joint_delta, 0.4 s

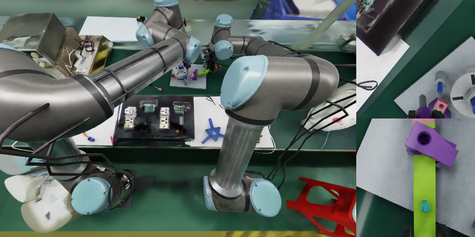R joints 88 -53 80 -117 -90 68, 708 -201 54, -1 0 -100, 94 33 0, 30. L joints 55 -65 81 -117 -104 11, 612 -44 201, 1 -30 -95, 74 64 -19, 21. Camera 76 1 753, 38 0 -93, 1 -100 0

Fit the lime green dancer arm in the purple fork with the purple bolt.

R500481482534500500499 L500500500500500500479
